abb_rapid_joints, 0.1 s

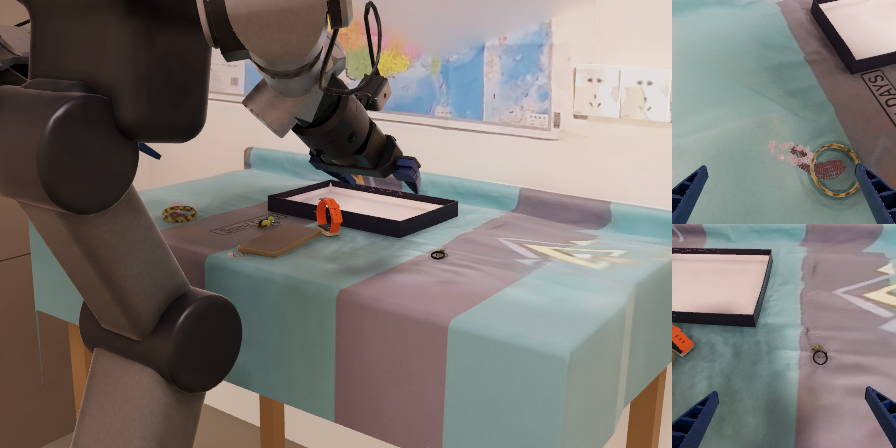R joints 41 -47 26 -140 39 34 -27, 241 -222 132, 80 11 -59, 12 -99 -1, 101. L joints 42 13 21 -127 -107 -46 -32, 245 322 124, 79 -21 -58, -27 -96 -2, 101. Camera -741 -905 398, 76 60 -26, 62 -79 0
T_ROB_R: MoveAbsJ [41.3,-46.7,26.4,-140.2,38.8,33.6,-27.3], vmax, fine, tool0;
T_ROB_R: g_MoveTo 101.0;
T_ROB_L: MoveAbsJ [42.3,13.3,20.6,-127.5,-106.7,-45.9,-31.9], vmax, fine, tool0;
T_ROB_L: g_MoveTo 101.0;

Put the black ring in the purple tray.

T_ROB_R: MoveAbsJ [36.8,-48.7,27.4,-140.7,31.7,39.4,-29.4], vmax, fine, tool0;
T_ROB_R: g_MoveTo 89.3;
